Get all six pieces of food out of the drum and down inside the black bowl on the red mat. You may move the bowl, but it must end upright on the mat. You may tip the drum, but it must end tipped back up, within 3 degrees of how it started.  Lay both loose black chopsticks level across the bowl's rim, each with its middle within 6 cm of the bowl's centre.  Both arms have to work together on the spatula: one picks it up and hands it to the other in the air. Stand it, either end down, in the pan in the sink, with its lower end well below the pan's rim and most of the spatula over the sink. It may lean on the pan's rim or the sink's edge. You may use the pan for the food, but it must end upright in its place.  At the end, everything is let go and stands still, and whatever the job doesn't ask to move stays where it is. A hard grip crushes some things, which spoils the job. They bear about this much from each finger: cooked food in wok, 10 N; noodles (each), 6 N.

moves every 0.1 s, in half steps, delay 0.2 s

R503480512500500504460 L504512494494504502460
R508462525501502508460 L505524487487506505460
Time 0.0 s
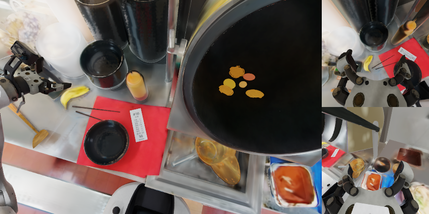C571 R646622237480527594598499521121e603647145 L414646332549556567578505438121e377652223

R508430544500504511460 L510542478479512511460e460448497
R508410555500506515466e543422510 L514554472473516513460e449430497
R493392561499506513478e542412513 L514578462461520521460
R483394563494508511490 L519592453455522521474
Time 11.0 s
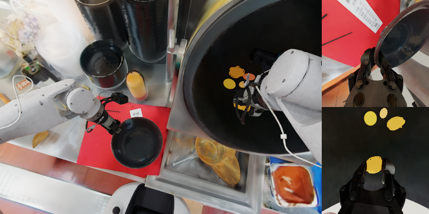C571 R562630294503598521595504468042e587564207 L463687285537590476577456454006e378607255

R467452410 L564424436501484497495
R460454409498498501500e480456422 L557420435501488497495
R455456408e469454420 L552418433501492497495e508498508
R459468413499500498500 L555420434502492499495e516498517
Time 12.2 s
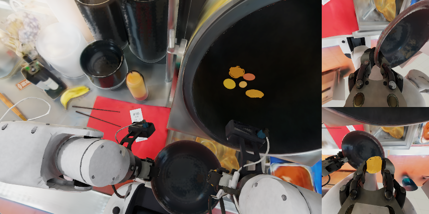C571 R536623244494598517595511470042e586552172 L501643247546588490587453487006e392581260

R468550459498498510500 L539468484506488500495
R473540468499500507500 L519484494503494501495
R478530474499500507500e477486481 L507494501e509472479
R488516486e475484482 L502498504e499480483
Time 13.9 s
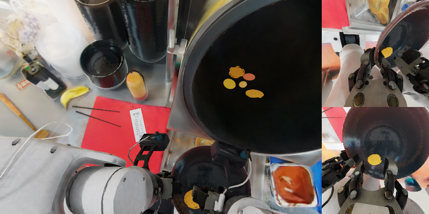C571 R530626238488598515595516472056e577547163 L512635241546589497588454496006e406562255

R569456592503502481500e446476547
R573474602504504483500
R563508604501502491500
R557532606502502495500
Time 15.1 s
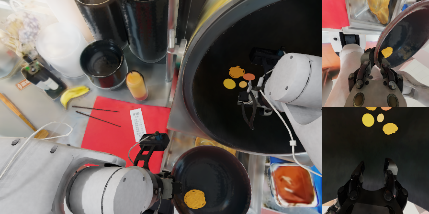C571 R568631298510597522598494481056e570554207 L512635241546589497588453496006e406562255

R554572577496472484500
R553568569498474484500
R536550550497482488500
R525536535497488493500
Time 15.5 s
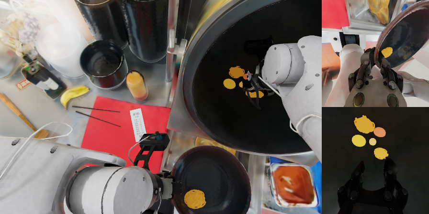C571 R580644315516596523599483501056e570567223 L512635241546589497588453496006e406562255

R511518517498494496500
R504510505
R500502500
hold
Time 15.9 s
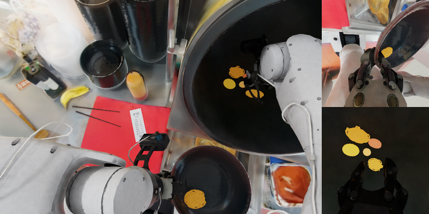C571 R584649321519595524597479509056e569575229 L512635241546589497588453496006e406562255

hold
R501506497502500499500
R504512494503500501500
R506514493503500503500
R507508495
R507508495
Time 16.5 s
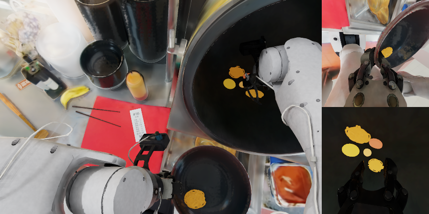C571 R584651321518595525597479509056e570574228 L512635241546589497588453496006e406562255

R507510495
R506510493
R504512494
R505512496
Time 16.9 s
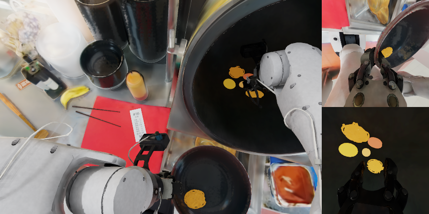C571 R585653320518595526597479509056e571574228 L512635241546589497588453496006e406562255

R505512496
R506512493
R506514493
R506512493
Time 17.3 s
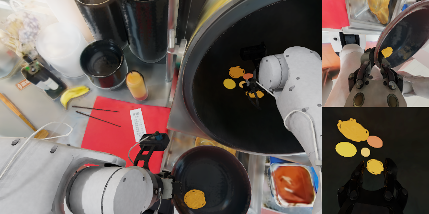C571 R586656319518595526597479509056e572574227 L512635241546589497588453496006e406562255

R505510496
R505510496
R505510496
R504510494
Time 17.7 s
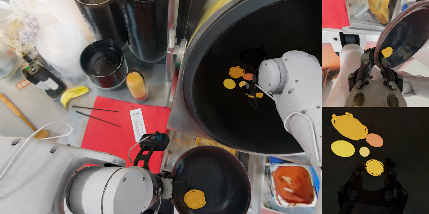C571 R586658318518595526597479509056e573574227 L512635241546589497588453496006e406562255

R500500500
R500500500500500500500
hold
hold
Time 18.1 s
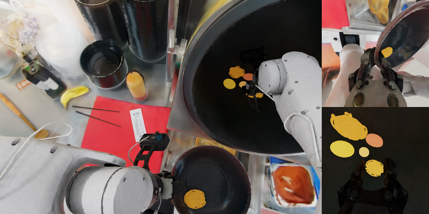C571 R587658318518595526597479509056e573574227 L512635241546588497588453496006e406562255

R502502499500500500486
R501502497500500500486
R501502497500500500490
R502502499
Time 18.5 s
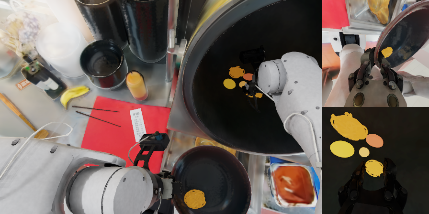C571 R586658318518595527597479509045e573574227 L512635241546588497588453496006e406562255

hold
R500500500
R498488505
R495476509
R486460519
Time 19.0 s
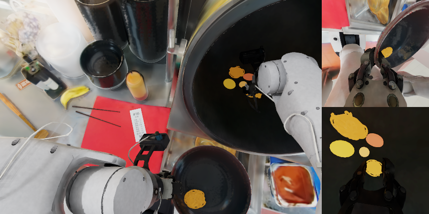C571 R587658318518595526597479509043e573574227 L512635241546588497588453496006e406562255

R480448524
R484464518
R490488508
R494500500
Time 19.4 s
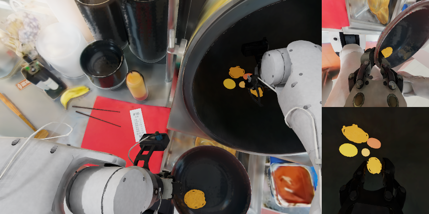C571 R585651321518595526597479509042e571574228 L512635241546588497588453496006e406562255

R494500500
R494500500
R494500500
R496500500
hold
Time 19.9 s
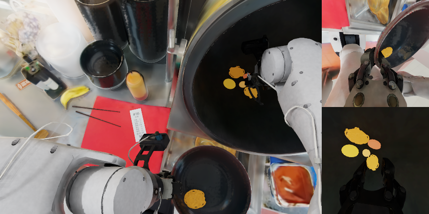C571 R585650321518595527597479509042e570574228 L512635241546588497588453496006e406562255

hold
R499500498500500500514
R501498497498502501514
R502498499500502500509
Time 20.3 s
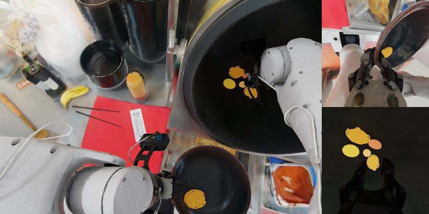C571 R584650321518595527597479509044e570574228 L512635241546588497588453496006e406562255

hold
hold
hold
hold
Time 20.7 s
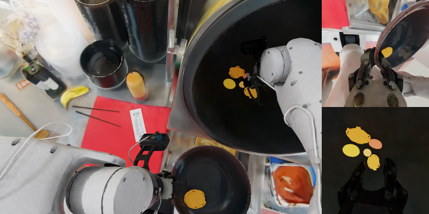C571 R584650321518595526597479509055e571574228 L512635241546588497588453496006e406562255

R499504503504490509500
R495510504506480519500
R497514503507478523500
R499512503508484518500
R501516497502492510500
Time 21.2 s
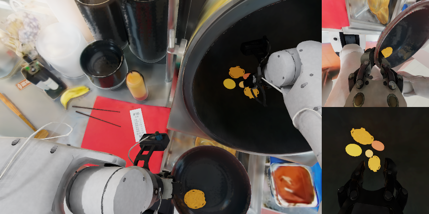C571 R583651322507595531597487518055e574574226 L512635241546588497588453496006e406562255

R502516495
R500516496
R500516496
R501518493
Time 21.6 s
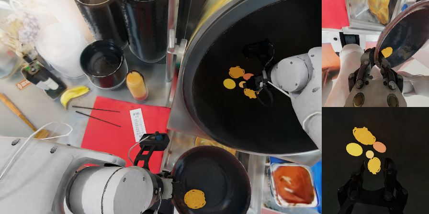C571 R584653322500594533597492523055e578575225 L512635241546588497588453496006e406562255

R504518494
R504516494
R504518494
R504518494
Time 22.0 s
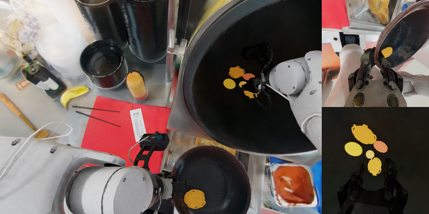C571 R584655321500594533597492523055e578575225 L512635241546588497588453496006e406562255

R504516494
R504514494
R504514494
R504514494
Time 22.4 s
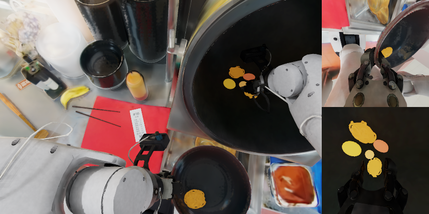C571 R584658321500594533597492523055e579576225 L512635241546588497588453496006e406562255

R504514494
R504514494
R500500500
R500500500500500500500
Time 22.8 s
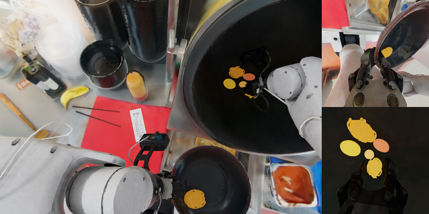C571 R584659320499594533597492523055e579576224 L512635241546588497588453496006e406562255

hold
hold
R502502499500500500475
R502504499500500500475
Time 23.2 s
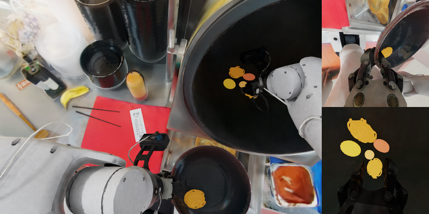C571 R584659320499594533597492524055e579576224 L512635241547588497588453496006e406562255

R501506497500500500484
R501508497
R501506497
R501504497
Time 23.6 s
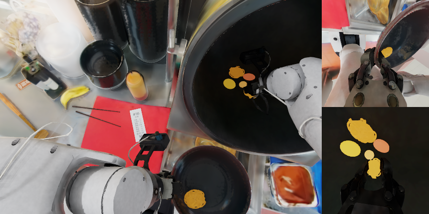C571 R584659321499594534597492524032e579576224 L512635241547588497588453496006e406562255

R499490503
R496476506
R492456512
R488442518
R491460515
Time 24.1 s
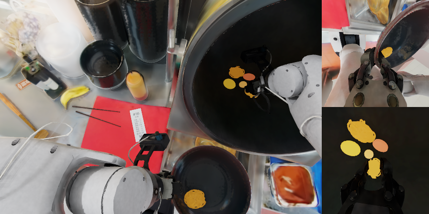C571 R584657321500595533597492523032e579576225 L512635241547588497588453496006e406562255

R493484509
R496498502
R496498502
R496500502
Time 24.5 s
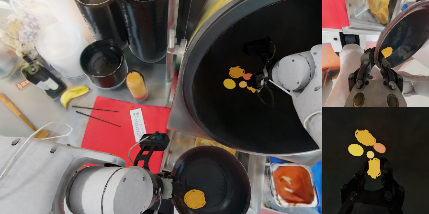C571 R583651323500594533597492523032e577575225 L512635241547588497588453496006e406562255

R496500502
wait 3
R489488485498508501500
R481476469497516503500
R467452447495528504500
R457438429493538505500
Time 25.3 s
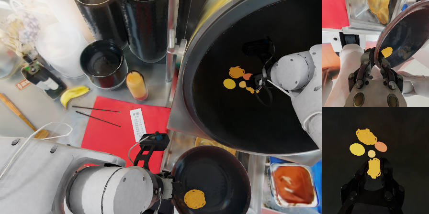C571 R581650321500595532598493519032e577572223 L512635241547588497588453496006e406562255

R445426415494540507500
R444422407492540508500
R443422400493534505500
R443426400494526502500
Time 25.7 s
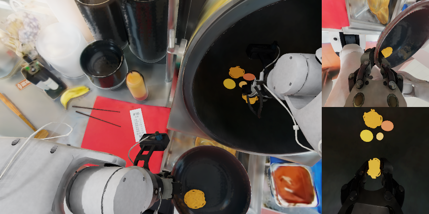C571 R572638306504596526600498491032e575561213 L512635241547588497588453496006e406562255

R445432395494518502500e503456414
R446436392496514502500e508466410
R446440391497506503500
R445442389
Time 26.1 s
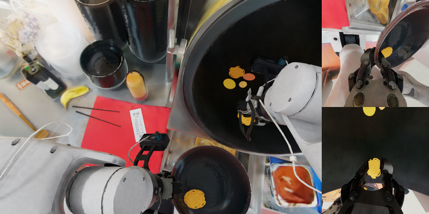C571 R560625285506598520596500473032e573550197 L512635241547588497588453496006e406562255

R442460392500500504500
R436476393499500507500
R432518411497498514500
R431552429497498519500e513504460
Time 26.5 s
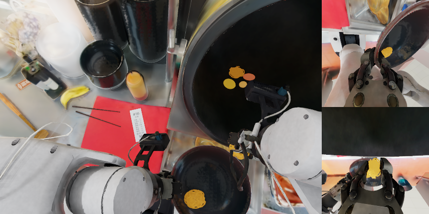C571 R548616262503598517596502471032e574546180 L512635241547588497588453496006e406562255

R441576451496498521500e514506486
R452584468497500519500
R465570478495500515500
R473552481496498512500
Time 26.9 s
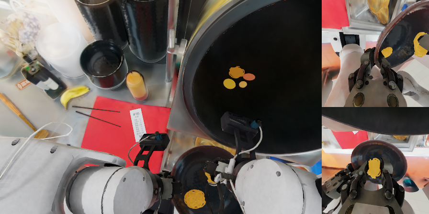C571 R534626250489598516595515471032e577546173 L512635241547588497588453496006e406562255

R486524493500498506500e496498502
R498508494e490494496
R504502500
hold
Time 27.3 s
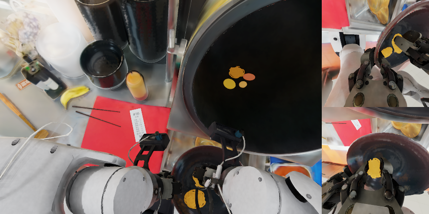C571 R529635248482597515594522472032e579548175 L512635241547588497588453496006e406562255

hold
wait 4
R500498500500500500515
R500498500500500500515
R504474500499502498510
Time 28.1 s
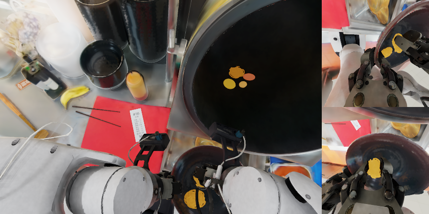C571 R529635248482597515594521472034e578547174 L512635241547588497588453496006e406562255

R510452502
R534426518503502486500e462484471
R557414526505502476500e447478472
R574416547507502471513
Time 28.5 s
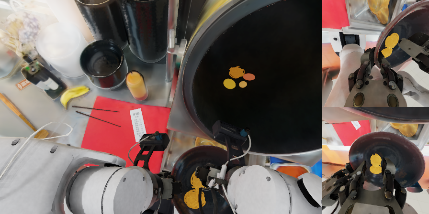C571 R531629247484598513594519471046e576546173 L512635241546588497588453496006e406562255

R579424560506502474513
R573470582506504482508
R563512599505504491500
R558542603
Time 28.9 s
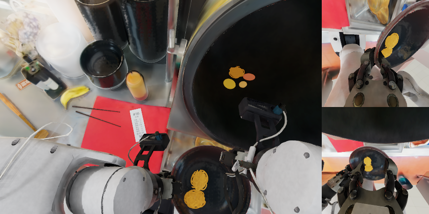C571 R546614257502598517596503471057e568543173 L512635241546588497588453496006e406562255

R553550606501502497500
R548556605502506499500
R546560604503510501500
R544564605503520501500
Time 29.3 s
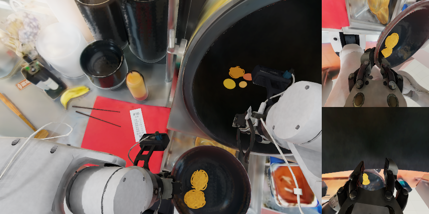C571 R557621279506598520595501470058e569546190 L512635241546588497588453496006e406562255

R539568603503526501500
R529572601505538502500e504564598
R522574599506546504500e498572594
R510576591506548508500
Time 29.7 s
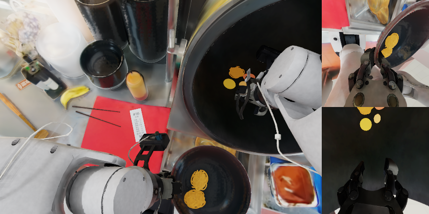C571 R566632300509597523589502454058e569555209 L512635241546588497588453496006e406562255

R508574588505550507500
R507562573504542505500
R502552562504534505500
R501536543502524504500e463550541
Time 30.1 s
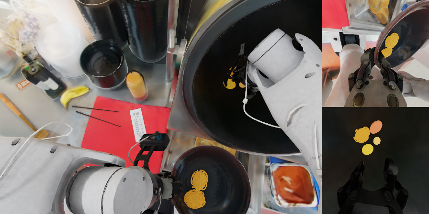C571 R570646318513596523567509426058e567570226 L512635241546588497588453496006e406562255

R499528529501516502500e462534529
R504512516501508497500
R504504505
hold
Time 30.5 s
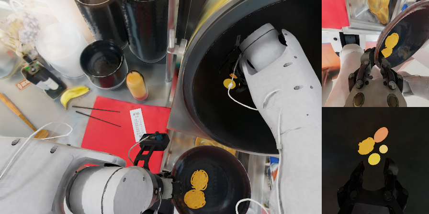C571 R570652326514596523555511417058e561579234 L512635241547588497588453496006e406562255

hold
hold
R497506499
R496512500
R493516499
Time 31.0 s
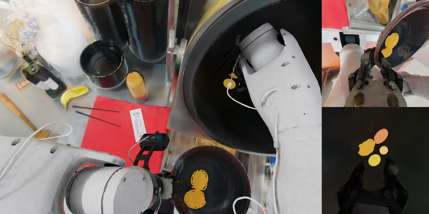C571 R570653327515596523554511417058e560580235 L512635241547588497588453496006e406562255

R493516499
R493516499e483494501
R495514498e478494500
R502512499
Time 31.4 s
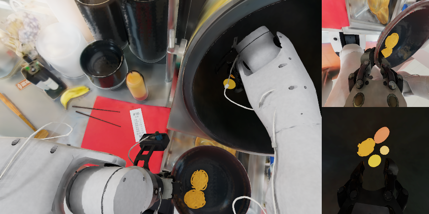C571 R569655327514596523554512416058e560581235 L512635241547588497588453496006e406562255

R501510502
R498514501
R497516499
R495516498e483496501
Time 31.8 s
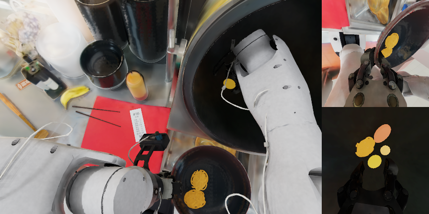C571 R569658327515596523554511416058e558581236 L512635241547588497588453496006e406562255

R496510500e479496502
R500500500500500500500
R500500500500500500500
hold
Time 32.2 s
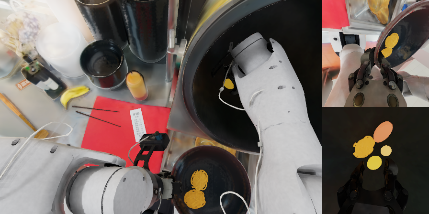C571 R568660327515596523554511416058e556581236 L512635241547588497588453496006e406562255

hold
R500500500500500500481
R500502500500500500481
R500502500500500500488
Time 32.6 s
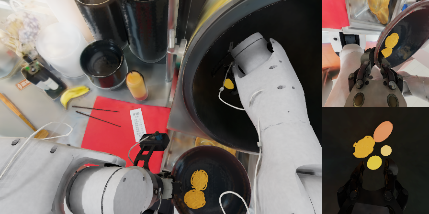C571 R568660327515596523553512416055e555581236 L512635241547588497588453496006e406562255

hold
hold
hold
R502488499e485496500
